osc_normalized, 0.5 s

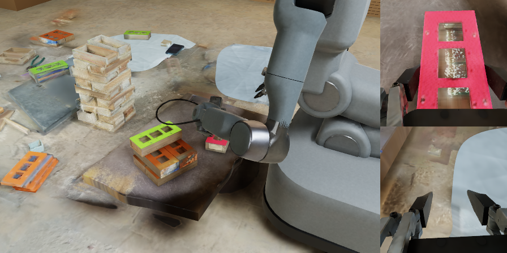R 294 -480 61, 67 4 -74, 22 -97 14, 54. L 301 -64 79, 11 -69 -72, -98 -17 1, 81. Camera -144 1025 927, 39 -72 -57, -88 -47 0

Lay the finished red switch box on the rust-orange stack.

[0.000, 0.000, 0.000, 0.000, 0.000, 0.000, -0.04, 0.001, -0.003, 0.661, 0.000, 0.002, 0.000, 0.21]
